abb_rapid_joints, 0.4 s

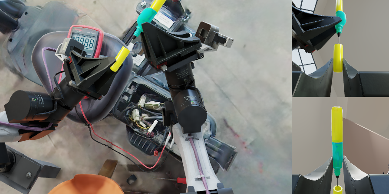R joints 34 115 81 83 -12 109, 388 30 458, 41 53 74, 38 65 -67, 16. L joints -41 74 41 62 -14 -112, 304 60 426, 80 -36 48, -17 62 76, 15. Camera 131 -101 993, 24 13 -96, 46 -89 0
T_ROB_R: MoveAbsJ [33.6,115.4,81.3,83.4,-12.1,109.5], vmax, fine, tool0;
T_ROB_R: g_MoveTo 15.9;
T_ROB_L: MoveAbsJ [-40.8,73.8,41.0,62.2,-14.5,-112.0], vmax, fine, tool0;
T_ROB_L: g_MoveTo 15.4;

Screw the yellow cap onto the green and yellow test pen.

T_ROB_R: g_MoveTo 0.0;
T_ROB_L: MoveAbsJ [-40.2,74.8,42.4,61.9,-13.9,-112.3], vmax, fine, tool0;
T_ROB_L: g_MoveTo 8.4;
